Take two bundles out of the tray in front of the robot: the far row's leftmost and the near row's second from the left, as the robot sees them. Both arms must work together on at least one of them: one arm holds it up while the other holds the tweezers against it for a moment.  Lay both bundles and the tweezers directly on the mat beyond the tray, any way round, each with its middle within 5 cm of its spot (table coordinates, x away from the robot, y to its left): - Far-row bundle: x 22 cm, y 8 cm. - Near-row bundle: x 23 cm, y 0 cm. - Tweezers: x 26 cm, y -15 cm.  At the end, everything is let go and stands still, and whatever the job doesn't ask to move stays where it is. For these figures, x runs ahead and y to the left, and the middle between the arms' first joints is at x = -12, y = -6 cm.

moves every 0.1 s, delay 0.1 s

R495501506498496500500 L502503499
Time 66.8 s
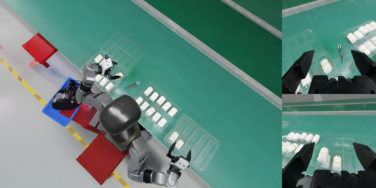C576 R550711230546530583585510449083e488711198 L462706337578558523529499404082e413706296

R490503513496493499500 L504506498500499501500
R478506529492483498500 L508513496499499503492
R469508542488476496500 L511518493499498505492e499501496
R462510551485471496500 L513523492499498506490e500502495
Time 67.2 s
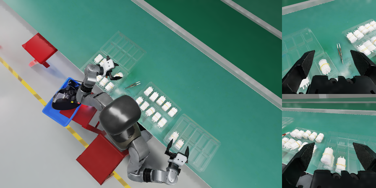C576 R544713238533535588593506463083e489710197 L464710336576560525531499405075e414707295

R459511554484469496500e516488487 L515524489498499505494
R457512554484469497500e529487487 L516525490498498505491
R456513554485469498500 L515525490498498506494
R456515552486469498500 L515525491498498506491
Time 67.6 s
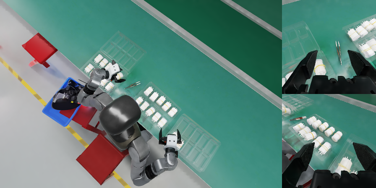C576 R531716256502552585600496500083e500705194 L470719333571565525534499406064e415708295

R455517550485469499500 L515525489498498506494
R452522546485470500500e577475529 L516525489498499506491
R452526541485472501500 L516525487498499505493
R453535532483474502500 L515525489498498505490
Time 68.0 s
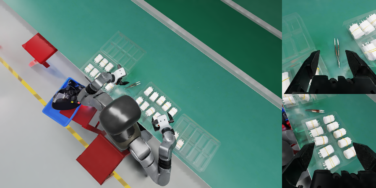C576 R518720275476565572592491538083e523699203 L475727330565571526538500407053e416709295

R458541526481475501500 L516525488497499505494
R465541520482478500500 L515523489498499505493
R474537518484481497500 L512522490498499506495
R483527512489487498500 L507516494499499505495e505502504
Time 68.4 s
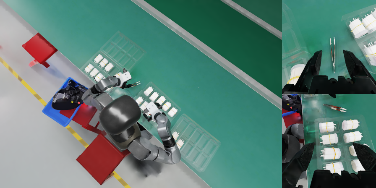C576 R504731285457576550577501564083e535700222 L480735327561575525539498408043e420713297

R491518509493491497500 L505511496499499503500e500498505
R498509505497496498500 L504505495
R500501505 L503501497
R502498504 L502499498
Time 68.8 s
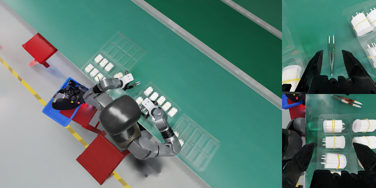C576 R502736286455580540572506569083e536701230 L481738326558577525541499409041e421713297

R502497505 L501499499
R502496505 L501499499
R502496505 L502499499
R502496505 L502498499
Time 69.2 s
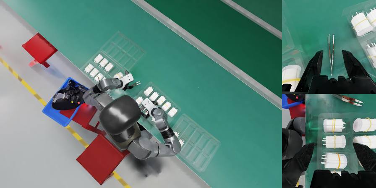C576 R502737286455580540572506569083e536701230 L481739326558577525541499409041e420713297

R502496505 L501499500
R502496505 L501499499
R502496505 L501498500
R502496505 L501498500
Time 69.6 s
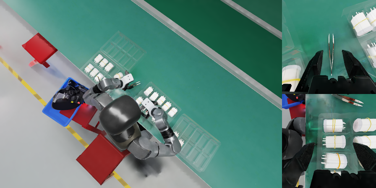C576 R502736286455580540572506569083e536701230 L481739326558577525541499409041e421713297

R502496504 L502498500
R501497503 L502498500
R501498502 L501499499
R501498502 L501499499
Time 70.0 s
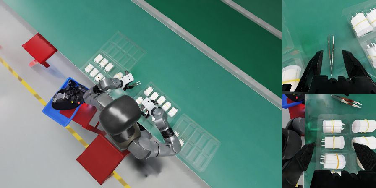C576 R502736287455579541571505570083e536701231 L481738326558577525541499409041e421713297

R502499502 L501498499
R502499502 L502498500
R502498502 L502498500
R501498501 L502498500
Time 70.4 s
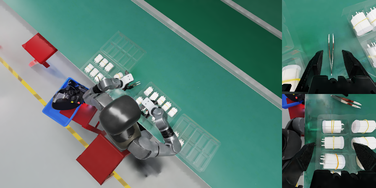C576 R502736287455579541571504570083e536701231 L481739326558577525541499409041e420713297

R501499501 L502498500
R501499501 L502498500
L502498500
R501499501 L501498499
R501499501 L501499499
hold
L501498500
L502498500
R500503503 L500502499501501501495
R499507504 L498506499500501502495
R497513505500499500500 L496512498500501503490
R496517504 L494515499500500503492
R497517503 L496515499500500502493e489489501
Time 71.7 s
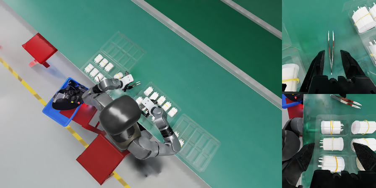C576 R501739289455579541571504570083e535702231 L479743325555580524541499409030e419712297

R498516501 L498513500500500502500e491490504
R498513500 L502511500
R498512499 L503510498
R498509499 L502507500
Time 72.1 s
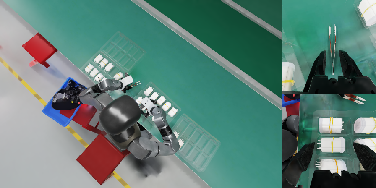C576 R501743289455579541571504570083e534703231 L479747325554581523541498409027e417709297

R499507499 L501504501
R499505498
R499505497
R499505497498499500460 L501499500501501500489
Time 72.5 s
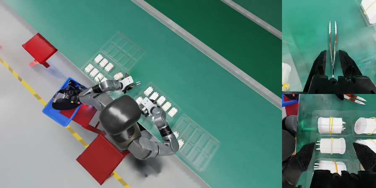C576 R501744290454579542570503571083e534704231 L479749325553581524542499409027e416709297

R499505497498499500460 L501499500501501500489
R501505498498501499464 L501498500500501500494
R500503498499500500478 L501498500
R500503498499500500480
